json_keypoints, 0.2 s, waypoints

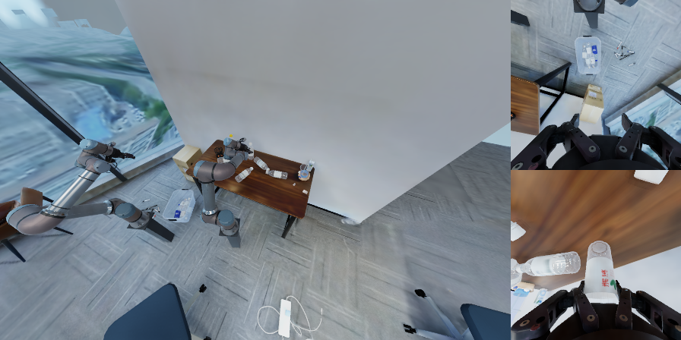R 706 -534 110, 39 -66 -65, 86 51 0, 60. L 370 469 261, 48 0 -88, -2 100 -1, 87. Camera -422 -669 1125, 65 5 -76, 7 -100 0
{"right": {"points": [659.7, -455.4, 187.0, 671.7, -554.8, 109.6, 740.8, -513.9, 109.6]}, "left": {"points": [312.3, 469.7, 366.6, 369.3, 523.1, 260.9, 371.0, 415.9, 262.1]}}

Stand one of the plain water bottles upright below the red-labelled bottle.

{"right": {"points": [659.6, -455.5, 186.1, 662.2, -560.5, 108.7, 750.3, -508.2, 108.6]}, "left": {"points": [312.3, 469.7, 366.6, 369.3, 523.1, 260.9, 371.0, 415.8, 262.1]}}
